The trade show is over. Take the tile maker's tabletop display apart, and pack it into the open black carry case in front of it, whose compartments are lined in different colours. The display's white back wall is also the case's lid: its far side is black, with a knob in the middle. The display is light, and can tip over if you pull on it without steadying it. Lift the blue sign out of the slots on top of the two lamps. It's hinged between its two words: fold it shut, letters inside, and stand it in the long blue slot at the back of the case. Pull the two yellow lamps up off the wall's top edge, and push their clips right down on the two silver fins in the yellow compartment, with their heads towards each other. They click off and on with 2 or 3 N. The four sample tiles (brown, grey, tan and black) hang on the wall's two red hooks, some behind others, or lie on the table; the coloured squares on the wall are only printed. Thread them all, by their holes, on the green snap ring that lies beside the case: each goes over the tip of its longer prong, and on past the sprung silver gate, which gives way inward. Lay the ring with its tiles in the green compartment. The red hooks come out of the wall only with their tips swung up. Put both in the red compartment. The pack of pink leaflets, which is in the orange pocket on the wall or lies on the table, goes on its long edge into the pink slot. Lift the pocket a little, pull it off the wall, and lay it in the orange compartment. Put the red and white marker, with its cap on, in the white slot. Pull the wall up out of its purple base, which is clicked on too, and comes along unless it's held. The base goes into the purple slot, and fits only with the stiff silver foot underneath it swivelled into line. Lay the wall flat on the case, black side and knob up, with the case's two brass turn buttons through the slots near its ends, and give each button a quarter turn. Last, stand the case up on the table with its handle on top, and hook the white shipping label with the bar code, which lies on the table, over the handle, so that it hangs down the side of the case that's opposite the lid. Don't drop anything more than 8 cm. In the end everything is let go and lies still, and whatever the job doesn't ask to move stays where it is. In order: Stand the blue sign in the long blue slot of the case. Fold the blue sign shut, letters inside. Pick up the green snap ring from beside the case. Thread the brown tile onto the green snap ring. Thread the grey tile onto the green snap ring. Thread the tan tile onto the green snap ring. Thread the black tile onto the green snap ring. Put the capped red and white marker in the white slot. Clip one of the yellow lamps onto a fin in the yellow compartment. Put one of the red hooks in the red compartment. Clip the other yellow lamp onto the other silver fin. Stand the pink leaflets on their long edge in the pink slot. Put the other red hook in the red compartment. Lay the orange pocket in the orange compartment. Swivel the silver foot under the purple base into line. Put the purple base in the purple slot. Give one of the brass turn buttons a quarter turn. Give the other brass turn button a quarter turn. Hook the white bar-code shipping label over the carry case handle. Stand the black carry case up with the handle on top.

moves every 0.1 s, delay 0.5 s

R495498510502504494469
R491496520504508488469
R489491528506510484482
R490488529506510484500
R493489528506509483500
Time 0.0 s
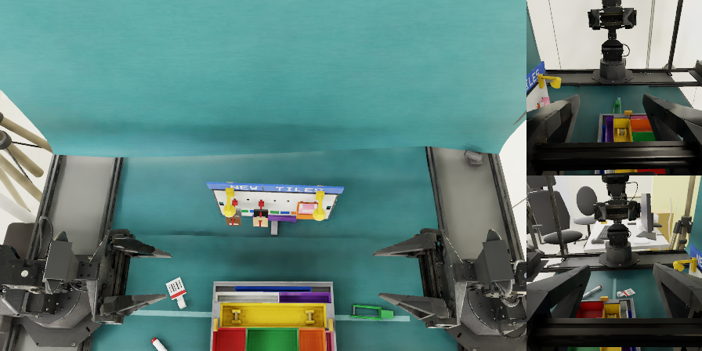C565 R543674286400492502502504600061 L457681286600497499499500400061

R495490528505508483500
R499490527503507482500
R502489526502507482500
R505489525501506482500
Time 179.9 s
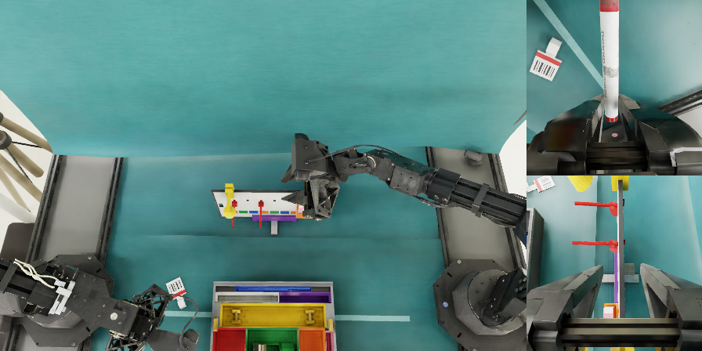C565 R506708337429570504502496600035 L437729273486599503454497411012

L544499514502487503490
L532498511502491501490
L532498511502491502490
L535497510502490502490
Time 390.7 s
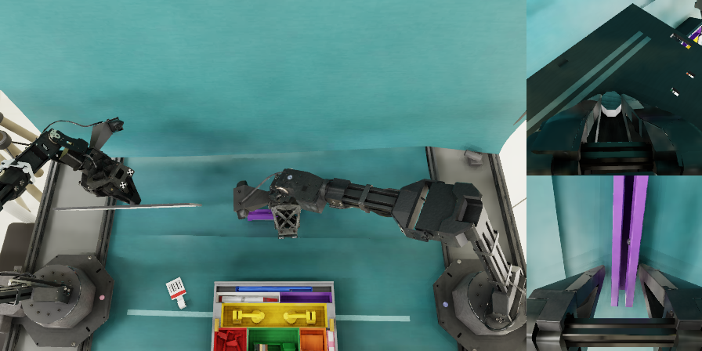C565 R508759340501600500495500600032 L427719335560575474572435478017

R493495500
R487491500500501501500
R484490500500502500500
R484492499
R485492499500502499500
R485492499
R488494499
R492497499499501500500
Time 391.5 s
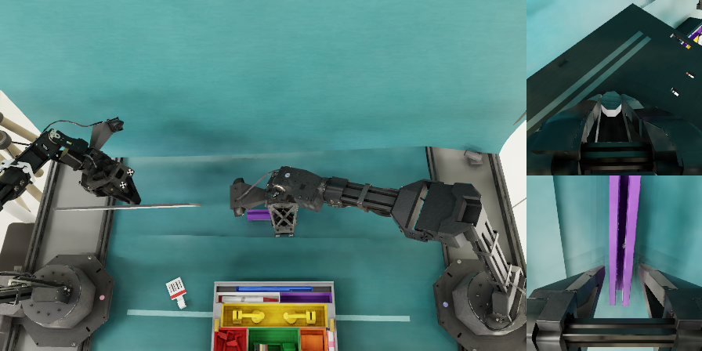C565 R505755340500600500497500600032 L427719335560575474572435478017

R496500500
R498501500
R499502500
R499502499
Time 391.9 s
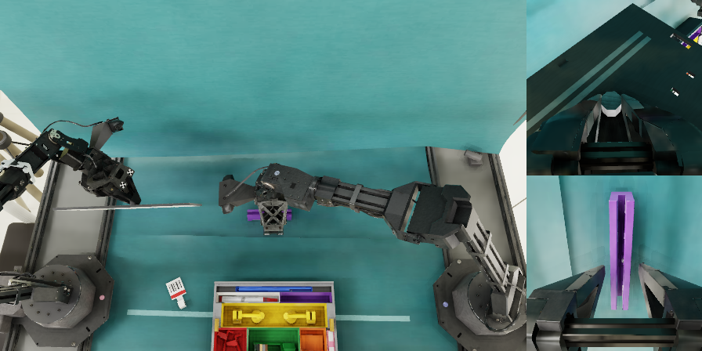C565 R499752340500600500498500600032 L427719335560575474572435478017

R500502499
R500503499
R500503499
R500503499
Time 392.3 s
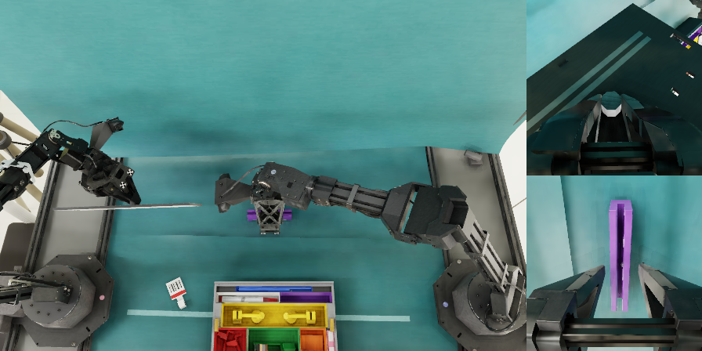C565 R498751340500600500499500600032 L427719335560575474572435478017

R500502500500501499475
R500501500500500499475
R500500500500500500487
R500500500500500500490
R500500500500500500490
R500500500500500500490
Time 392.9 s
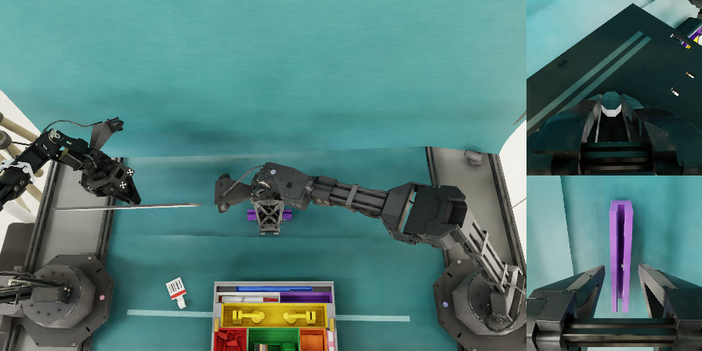C565 R498752340500600500499500600021 L427719335560575474572435478017

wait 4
R501486499
R501472499
R505466487
R507462477501500501490
R508468473
R512478467
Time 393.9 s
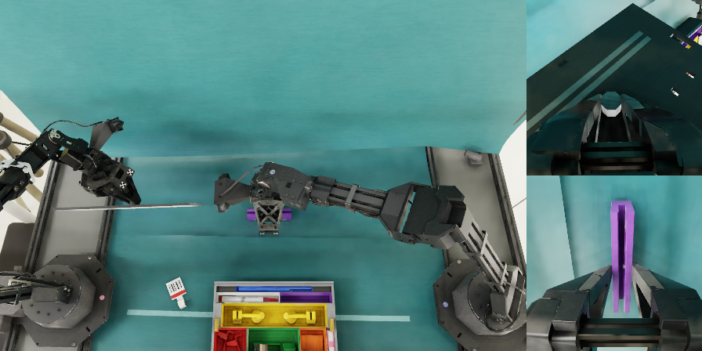C565 R498751340501600500500500600018 L427719335560575474572435478017

R515483466501500499490
R517484463
R512487474
R512487475
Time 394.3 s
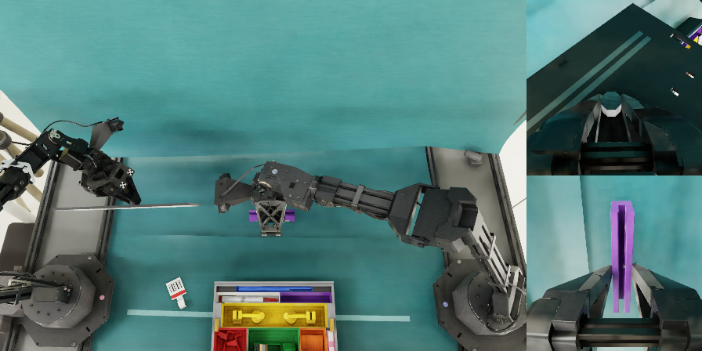C565 R500743334503600499499501600018 L427719335560575474572435478017

R515488472500501500490
R517486466
R512489474
R512489473500500499490
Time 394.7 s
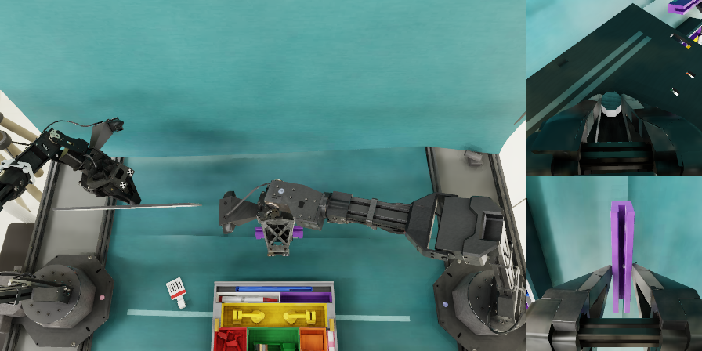C565 R504739322504600500499500600018 L427719335560575474572435478017

R515489470
R518488464
R513491473
R513492474500499499490
